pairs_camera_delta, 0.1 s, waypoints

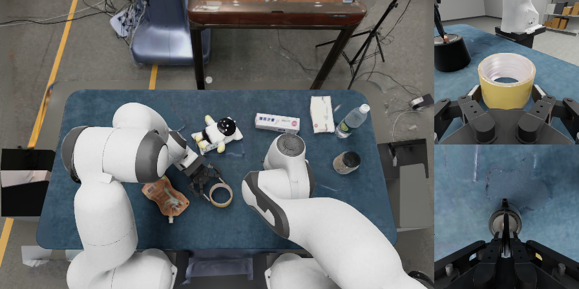R 188 123 991, 2 38 93, -25 90 -36, 7. L -6 185 1096, 68 72 15, -67 69 -27, 79. Camera 1112, -1 -38 -93

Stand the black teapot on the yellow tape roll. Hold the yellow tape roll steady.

R: position x=-1 y=-7 z=-18 rotation rx=-0.1 ry=+0.4 rz=-0.2 grip=-7 | L: position x=-1 y=+0 z=+0 rotation rx=+0.0 ry=-0.2 rz=-0.1 grip=-40
